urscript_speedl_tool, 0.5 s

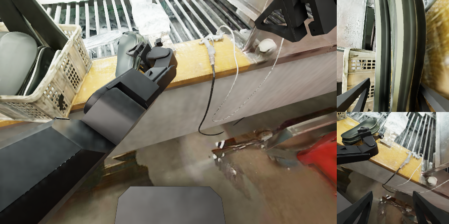R 181 122 274, -25 66 71, 74 -35 58, 62. L -142 426 522, -85 32 41, 37 93 4, 71. Base. Camera 483, 1 85 52, 100 -1 0

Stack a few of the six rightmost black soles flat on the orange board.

speedl(in_tool([0.000, 0.000, 0.000, 0.00, 0.00, 0.00]), a=5) # right
rq_move(96) # right
speedl(in_tool([0.003, 0.001, -0.006, 0.00, 0.01, 0.00]), a=5) # left
rq_move(48) # left
set_base([0.000, 0.000, 0.000])
